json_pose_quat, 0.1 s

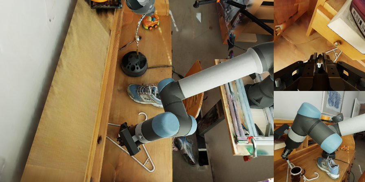R 762 356 227, 56 6 -83, 53 -79 30, 12. Camera 690 519 1049, 3 -44 -90, -100 -7 1
{"arm": {"position": [0.762, 0.356, 0.227], "rotation": [0.068, 0.902, 0.318, 0.284], "gripper": 0.012}}

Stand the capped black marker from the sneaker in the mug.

{"arm": {"position": [0.761, 0.347, 0.203], "rotation": [0.067, 0.903, 0.317, 0.282], "gripper": 0.000}}
